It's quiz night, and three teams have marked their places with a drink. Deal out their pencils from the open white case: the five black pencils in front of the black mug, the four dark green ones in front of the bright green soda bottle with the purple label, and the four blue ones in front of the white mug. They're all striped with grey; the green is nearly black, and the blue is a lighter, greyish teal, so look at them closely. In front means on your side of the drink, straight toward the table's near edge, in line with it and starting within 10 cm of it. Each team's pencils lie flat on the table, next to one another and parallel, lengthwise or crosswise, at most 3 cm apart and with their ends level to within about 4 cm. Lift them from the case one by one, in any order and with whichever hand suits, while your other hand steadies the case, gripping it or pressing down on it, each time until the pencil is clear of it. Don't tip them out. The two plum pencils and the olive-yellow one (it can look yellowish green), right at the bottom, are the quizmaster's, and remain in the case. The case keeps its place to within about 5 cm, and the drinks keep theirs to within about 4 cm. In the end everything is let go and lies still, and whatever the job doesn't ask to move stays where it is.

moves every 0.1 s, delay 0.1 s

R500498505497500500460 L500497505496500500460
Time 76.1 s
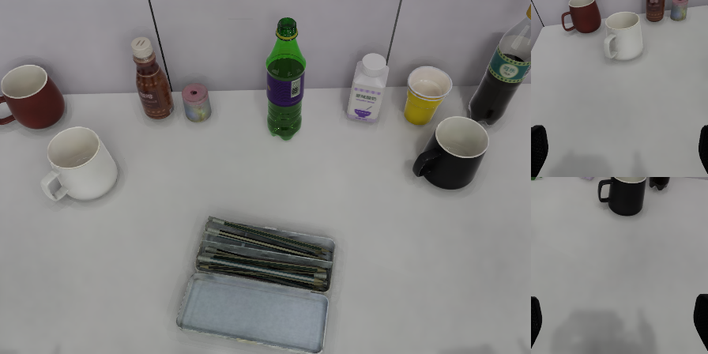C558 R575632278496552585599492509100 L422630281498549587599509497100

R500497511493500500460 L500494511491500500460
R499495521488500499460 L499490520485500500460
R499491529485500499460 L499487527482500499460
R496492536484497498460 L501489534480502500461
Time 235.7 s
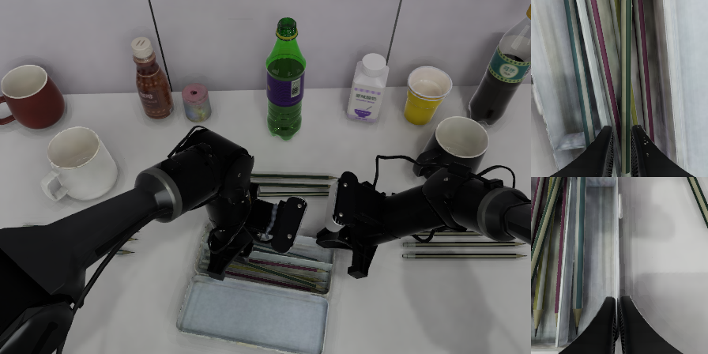C558 R519674336435575512520501598002 L489671328508600496467499406011

L500500498
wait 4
L501502499
L502505497
L502507498
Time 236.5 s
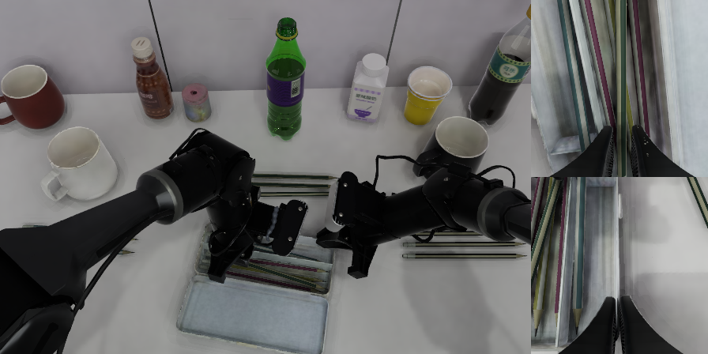C558 R519674336435575512520501598002 L489672327507600496467498406011

L501508499
L501506501
L500506501
L500507500
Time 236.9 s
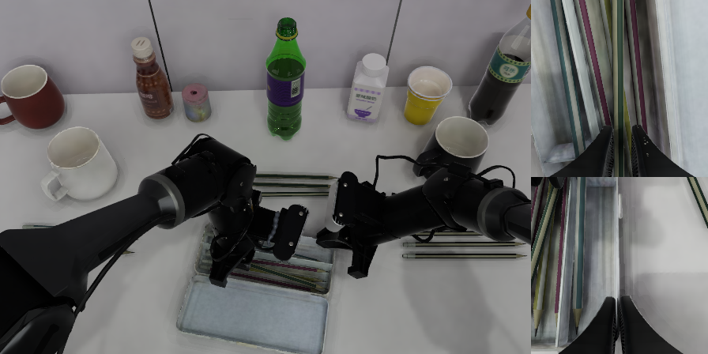C558 R519674336435575512520501598002 L489673327508600496467499406011

L500507500
L500507500
L500506501
L500504500
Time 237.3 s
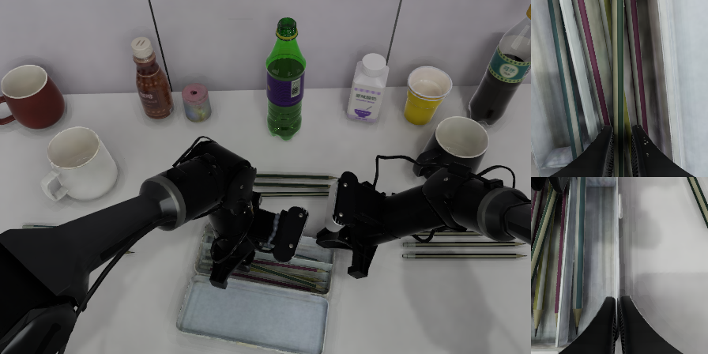C558 R519674336435575512520501598002 L489675327508600496467499406011

L500503500
L500503500
L500503500
L500502500
hold
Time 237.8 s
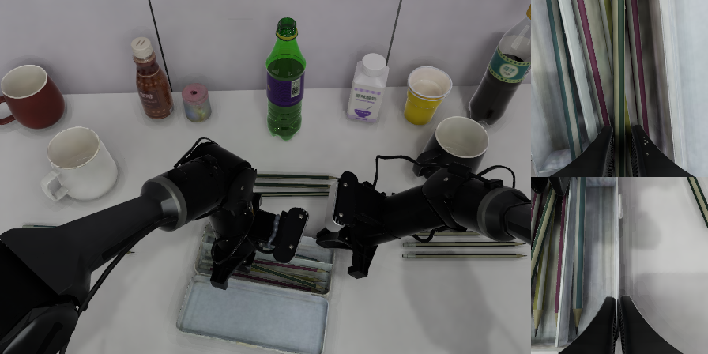C558 R519674336435575512520501598002 L489675327508600496467499406011

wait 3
L500500501
L500500502
L500500502500501501495
L500499502500500500495
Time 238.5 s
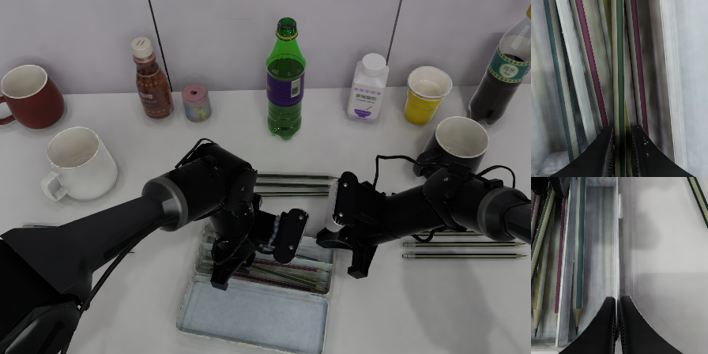C558 R519674336435575512520501598002 L489676327507600496467498406011

L501498502500500500495
L501498503501500500495
L501498503501500500495
L501498502500500500506
